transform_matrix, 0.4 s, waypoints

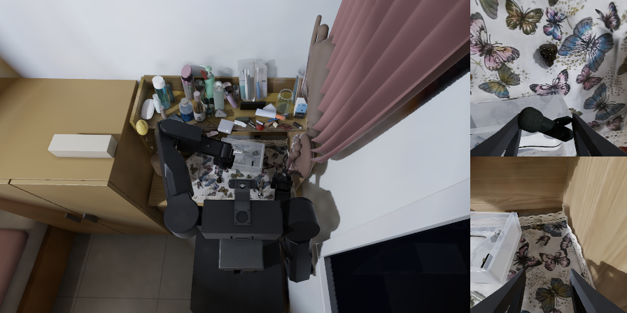R 318 -213 143, 93 -9 -36, -10 -100 0, 43. L 362 94 122, 1 11 -99, 21 97 11, 50. Camera -193 27 1303, 46 0 -89, 2 -100 1
right matrix: 0.359 -0.098 0.928 0.318 -0.032 -0.995 -0.092 -0.213 0.933 0.003 -0.360 0.143; gripper: 0.043
left matrix: -0.977 0.212 0.009 0.362 0.212 0.971 0.112 0.094 0.015 0.111 -0.994 0.122; gripper: 0.050

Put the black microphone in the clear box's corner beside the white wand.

right matrix: 0.359 -0.097 0.928 0.318 -0.033 -0.995 -0.091 -0.213 0.933 0.002 -0.361 0.143; gripper: 0.044
left matrix: -0.976 0.209 0.069 0.398 0.217 0.963 0.161 0.082 -0.032 0.172 -0.985 0.123; gripper: 0.040
